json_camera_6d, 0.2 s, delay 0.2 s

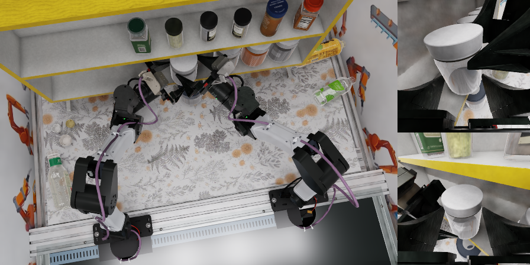R -29 -195 931, -74 -67 -7, 64 -73 26, 81. L -61 -184 986, 82 -58 6, 58 82 -2, 82. Camera 1130, 0 -22 -98
{"right": {"position": [-0.029, -0.195, 0.931], "rotation": [0.224, -0.149, -0.963, 0.636, -0.727, 0.260], "gripper": 0.081}, "left": {"position": [-0.061, -0.184, 0.986], "rotation": [0.036, -0.051, -0.998, 0.578, 0.816, -0.021], "gripper": 0.082}}

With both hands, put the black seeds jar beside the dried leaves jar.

{"right": {"position": [-0.032, -0.197, 0.958], "rotation": [0.179, -0.179, -0.967, 0.645, -0.721, 0.253], "gripper": 0.066}, "left": {"position": [-0.061, -0.185, 1.013], "rotation": [0.064, -0.099, -0.993, 0.581, 0.813, -0.043], "gripper": 0.066}}
